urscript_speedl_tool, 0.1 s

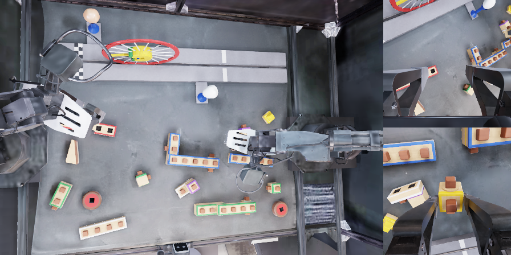R 356 786 21, -6 100 0, -98 -6 16, 31. L -48 623 79, 55 81 20, 78 -42 -46, 49. Camera 870, 27 96 7, 96 -27 0

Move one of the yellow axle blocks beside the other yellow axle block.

speedl(in_tool([0.236, -0.028, 0.034, 0.08, 0.04, -0.35]), a=5) # right
rq_move(255) # right
speedl(in_tool([0.000, 0.000, 0.000, 0.00, 0.00, 0.00]), a=5) # left
rq_move(57) # left
